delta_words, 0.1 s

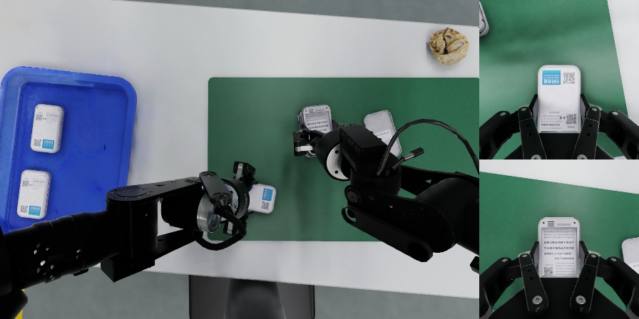R 157 652 74, -6 90 42, 99 0 14, 59. L 18 681 -73, 34 94 -6, -17 0 -99, 60. Camera 695, -1 100 1, 100 1 0

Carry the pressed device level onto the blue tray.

R right 0 tipaway 0 close 9 L left 3 up 10 away 2 ccw 1 close 10
